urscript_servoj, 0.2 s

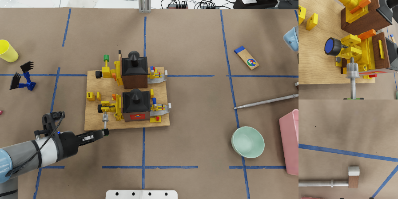R joints 72 -51 45 -119 127 -21, 570 -699 87, -64 -14 -75, 20 -98 2, 41. L joints -13 -96 -110 -155 -79 -90, 309 134 134, 38 -64 -67, 2 -71 70, 22. Camera 187 -18 796, 35 -1 -94, 0 -100 1
servoj([1.2599, -0.8973, 0.7846, -2.0824, 2.2249, -0.3693]) # right
rq_move(134) # right
servoj([-0.2214, -1.6802, -1.9115, -2.6983, -1.3783, -1.5783]) # left
rq_move(192) # left

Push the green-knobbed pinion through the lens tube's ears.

rq_move(132) # right
servoj([-0.2281, -1.6825, -1.8451, -2.8434, -1.3818, -1.5924]) # left
rq_move(255) # left
